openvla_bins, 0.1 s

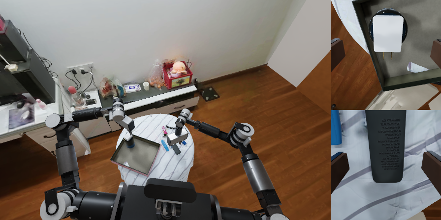R 80 264 1200, -3 62 78, 90 -33 30, 62. L -267 142 1099, -3 62 78, 82 46 -34, 73. Camera 1165, 3 -62 -78

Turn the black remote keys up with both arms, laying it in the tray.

128 131 131 128 127 127 212 128 128 128 128 128 128 255
